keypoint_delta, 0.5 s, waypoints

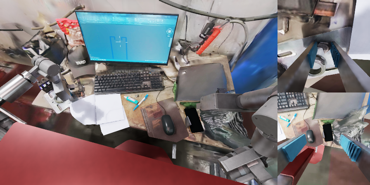R 280 465 217, 1 94 35, 100 0 -3, 74. L -404 704 389, 0 100 0, 48 0 -88, 29. Base. Head 15 60. Camera 724, 1 86 51, 100 -1 0

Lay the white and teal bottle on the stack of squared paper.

R500500500 L500502500504500491496500509 B500500500 E500500
